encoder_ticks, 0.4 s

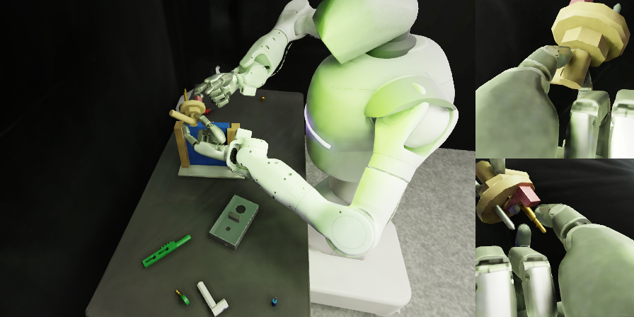R joints 95 -50 -16 109 18 -28 18, 510 -19 344, 28 95 15, -75 12 65, 16, tips -48 -78 196, -45 -99 194, -29 -73 101, -9 -76 96, 11 -84 87. L joints 35 -40 45 104 1 -23 11, 533 68 316, 47 -67 57, 70 -10 -70, 17, tips -42 84 193, -44 112 194, -23 80 98, -2 81 92, 15 86 84. Camera 364 727 826, 4 -70 -72, -100 -5 0
3132,1483,1871,3292,2250,1731,2248,16,-48,-78,196,-45,-99,194,-29,-73,101,-9,-76,96,11,-84,87,2451,1599,2559,3226,2063,1790,2171,17,-42,84,193,-44,112,194,-23,80,98,-2,81,92,15,86,84

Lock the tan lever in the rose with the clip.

3132,1477,1870,3295,2246,1735,2250,18,-48,-79,196,-45,-99,194,-29,-73,101,-9,-77,96,11,-84,87,2451,1599,2559,3226,2063,1790,2171,0,-42,83,193,-44,112,194,-23,80,98,-2,81,92,15,86,84
